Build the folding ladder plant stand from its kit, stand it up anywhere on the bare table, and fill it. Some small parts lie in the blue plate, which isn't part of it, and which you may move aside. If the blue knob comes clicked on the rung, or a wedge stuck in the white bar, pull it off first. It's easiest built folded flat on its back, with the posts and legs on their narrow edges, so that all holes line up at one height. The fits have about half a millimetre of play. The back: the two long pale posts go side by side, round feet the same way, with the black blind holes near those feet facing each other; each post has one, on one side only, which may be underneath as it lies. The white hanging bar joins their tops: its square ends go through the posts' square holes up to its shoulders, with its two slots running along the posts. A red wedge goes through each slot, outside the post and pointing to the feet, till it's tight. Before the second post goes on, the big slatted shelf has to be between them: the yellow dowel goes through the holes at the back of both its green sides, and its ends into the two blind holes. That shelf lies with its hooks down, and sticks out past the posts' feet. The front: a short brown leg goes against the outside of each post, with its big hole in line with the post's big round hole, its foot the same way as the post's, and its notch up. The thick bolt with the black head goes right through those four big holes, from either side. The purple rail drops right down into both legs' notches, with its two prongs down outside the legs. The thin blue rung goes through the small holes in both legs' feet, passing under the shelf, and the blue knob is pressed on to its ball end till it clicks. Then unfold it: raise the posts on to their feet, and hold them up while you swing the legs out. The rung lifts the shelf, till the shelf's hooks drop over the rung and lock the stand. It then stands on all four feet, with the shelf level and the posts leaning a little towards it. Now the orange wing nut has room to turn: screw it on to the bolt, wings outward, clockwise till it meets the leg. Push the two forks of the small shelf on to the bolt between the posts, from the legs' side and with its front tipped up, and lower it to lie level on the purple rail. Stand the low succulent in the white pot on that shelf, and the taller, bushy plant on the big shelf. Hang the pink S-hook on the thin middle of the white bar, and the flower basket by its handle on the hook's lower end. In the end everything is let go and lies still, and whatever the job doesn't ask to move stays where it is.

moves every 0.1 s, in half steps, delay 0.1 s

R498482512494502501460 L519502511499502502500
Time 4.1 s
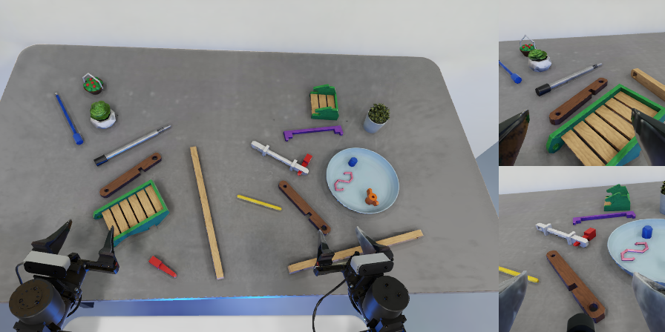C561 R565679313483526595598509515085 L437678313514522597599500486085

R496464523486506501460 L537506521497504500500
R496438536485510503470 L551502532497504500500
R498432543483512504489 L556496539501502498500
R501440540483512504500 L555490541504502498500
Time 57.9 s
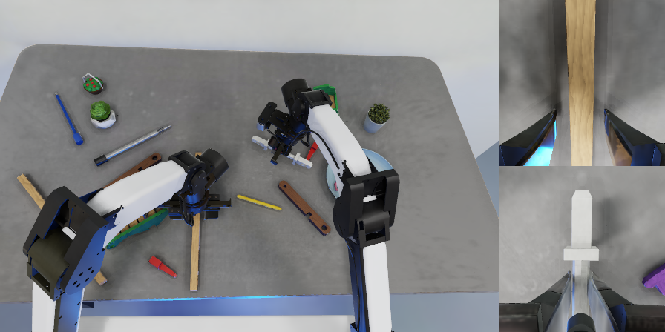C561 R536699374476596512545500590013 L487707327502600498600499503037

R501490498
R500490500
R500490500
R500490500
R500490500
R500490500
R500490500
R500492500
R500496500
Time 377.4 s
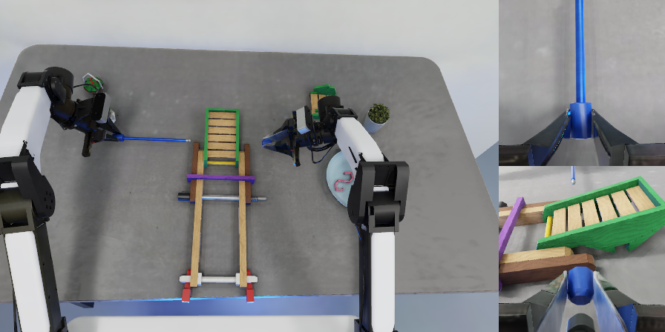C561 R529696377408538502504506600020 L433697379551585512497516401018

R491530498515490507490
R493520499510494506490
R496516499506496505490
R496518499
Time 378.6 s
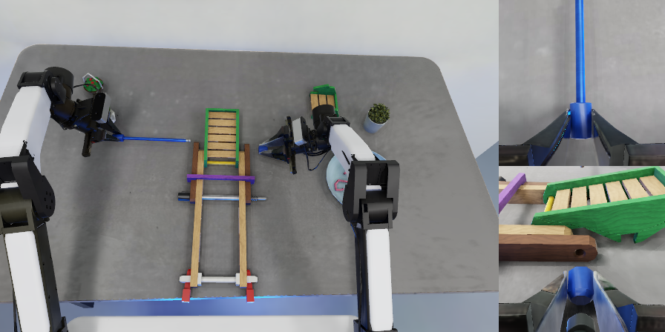C561 R528704377407536500498496600020 L433697379551585512497516401018

R497504497
R497504497
R497504497
R497504497
R498504499
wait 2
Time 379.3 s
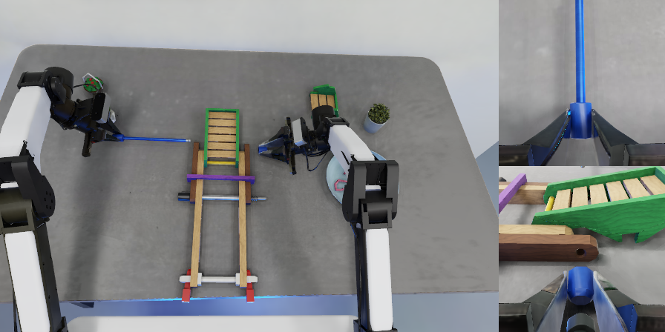C561 R527705377406535500498496600020 L433697379551585512497516401018

hold
hold
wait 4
R500490500501500506490
R500478500498500512490
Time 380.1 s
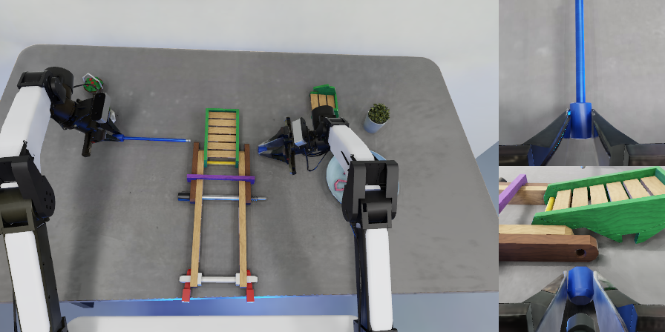C561 R527705377406534499498496600020 L433697379551585512497516401018

R501472498498500514490
R503470500500500513490
R500480500499500507490
R500486500
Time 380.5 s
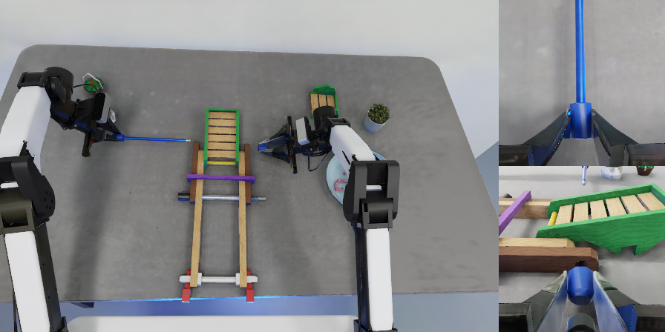C561 R527702377404527499498497600020 L433697379551585512497516401018

R502490501
R502490501
R502490501
R502494501
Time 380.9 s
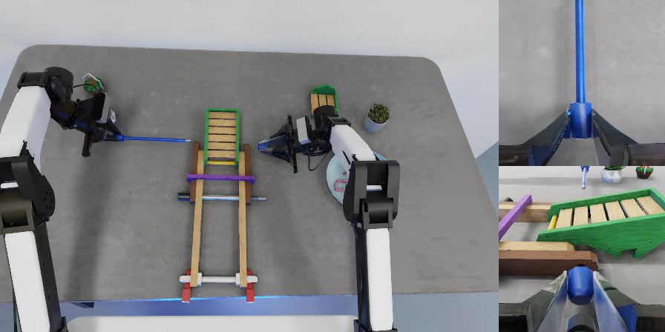C561 R527701377403526499498497600020 L433697379551585512497516401018

R502494501
R502494501
R502494501
R502494501
R500494500
R500494500
R502494501
R502494501
R502494501
R500494500
R502494501
R502494501
R502494501
R502494501
R500494500
R500494500
R502494501
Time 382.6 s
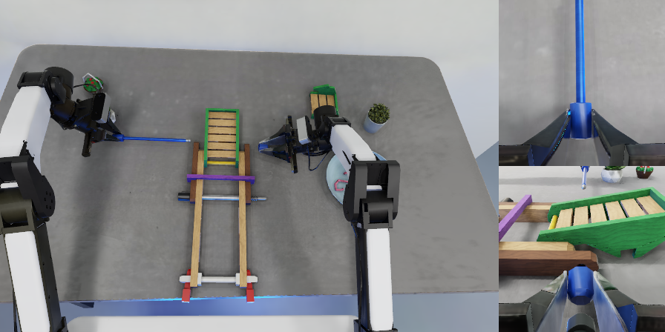C561 R527701376403526499498497600020 L433697379551585512497516401018

R500492503
R500492503
R502494501
R500494500
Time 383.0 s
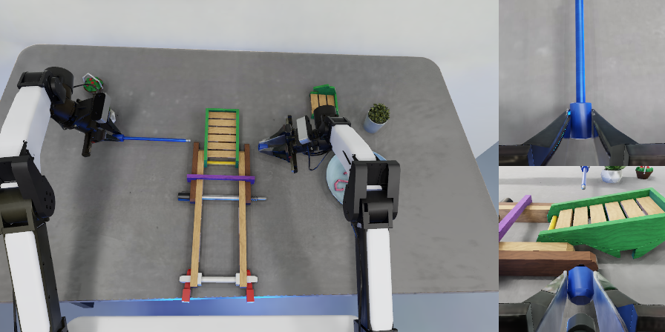C561 R527701377403526499498497600020 L433697379551585512497516401018

R500494500
R500494500 L500514500
R502494501 L500526500
R502494501 L500534503
R500494503 L499536504
R500494503 L500536503
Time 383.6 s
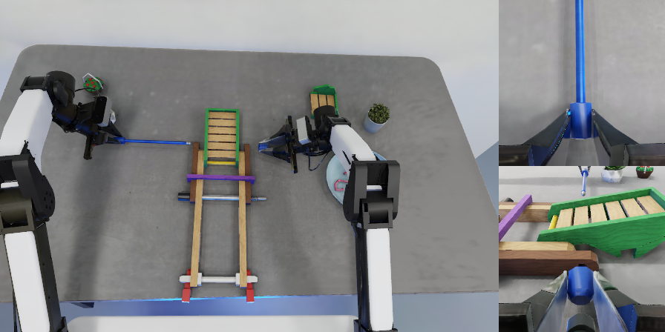C561 R527701377403526499498497600020 L433700379551585512497516401018

R500494500 L500536503498502499490
R496502499502502494490 L500524503
R492508501502502488490 L500514500
R486512504503504484490 L500504500
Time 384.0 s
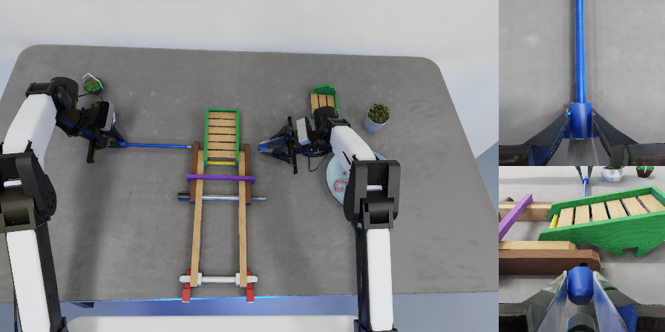C561 R527701376404527499498497600020 L433705379551585512497515401018

R486516501503504481490 L500504500
R492510504502504486490
R493506505502502488490
R493506505501502490490
